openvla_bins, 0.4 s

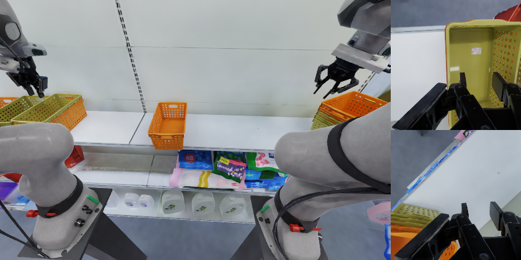R 500 -146 642, -18 67 72, -72 -59 36, 34. L -702 -159 712, -20 75 63, -98 -20 -7, 40. Camera 622, 0 -74 -68

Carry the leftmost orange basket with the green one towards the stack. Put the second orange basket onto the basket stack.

90 130 132 128 117 119 111 128 128 128 128 128 128 116
